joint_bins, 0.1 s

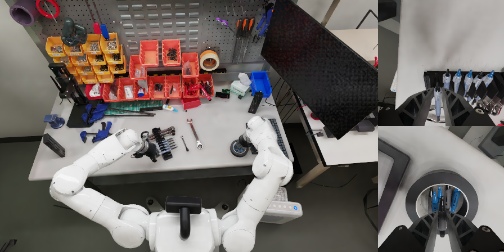R joints 48 -69 -91 -79 -69 -31 -41, 513 -295 46, 14 11 -98, -60 80 0, 10. L joints -57 -34 68 -109 100 -31 35, 423 179 61, 21 -40 -89, 89 47 0, 10. Camera -103 -26 1216, 53 3 -85, 6 -100 0

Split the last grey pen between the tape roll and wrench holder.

127 128 128 127 129 129 130 0 129 129 129 126 128 129 126 0
